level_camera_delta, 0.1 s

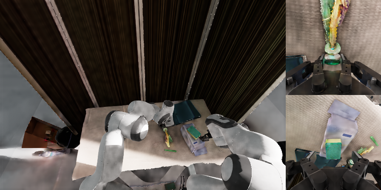R 423 966 478, -28 88 38, -81 0 -59, 85. L 160 1108 627, -1 100 1, -97 -1 -23, 36. Camera 1131, -2 74 67, 100 2 0

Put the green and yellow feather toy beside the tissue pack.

R500500500500500500501 L501504504500500499464
